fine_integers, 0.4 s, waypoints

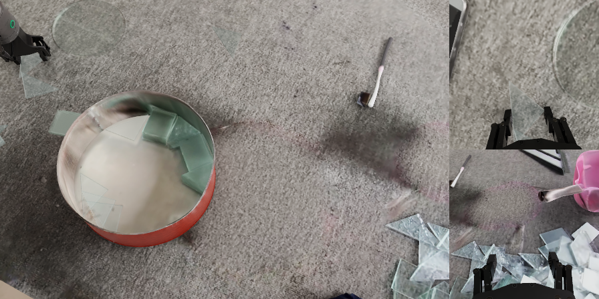R 476 -321 147, 79 23 -56, 27 -96 -2, 72. L 476 637 15, 21 16 -97, 60 -80 0, 46. Camera 135 10 826, 38 20 -90, 46 -89 0
47566,-32126,14703,-26379,-3478,-13909,7240,47635,63732,1505,-28735,-9646,-3811,4609

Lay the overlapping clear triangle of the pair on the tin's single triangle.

47566,-32126,14703,-26379,-3478,-13909,7240,46819,60945,6839,-29264,-7801,-3470,0
